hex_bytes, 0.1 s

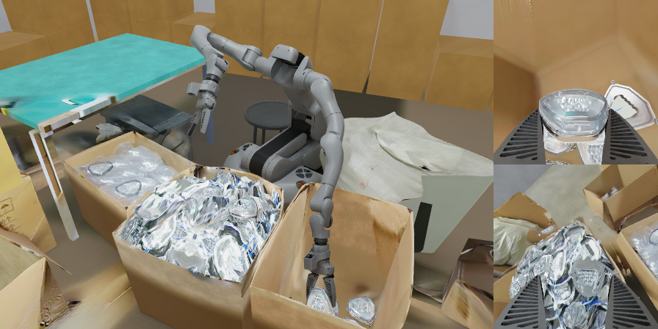R -222 805 1428, -26 67 -69, -55 49 68, 119. L 311 1353 967, 0 83 -56, -70 40 60, 114. Camera 1552, 0 56 83, 100 0 0

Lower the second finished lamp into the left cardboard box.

80080080080080080000A7E38088007F77FC8075B5
